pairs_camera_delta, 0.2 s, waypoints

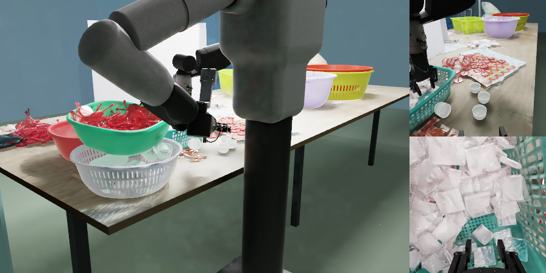R -87 -26 1385, -4 95 32, 83 -15 53, 40. L 35 -21 1137, 22 10 97, 97 5 -22, 57. Camera 384, 0 -97 -26

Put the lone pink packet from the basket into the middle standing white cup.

R: position x=-1 y=+10 z=+2 rotation rx=-0.9 ry=+1.2 rz=-0.2 grip=-1 | L: position x=+0 y=+0 z=+0 grip=+1
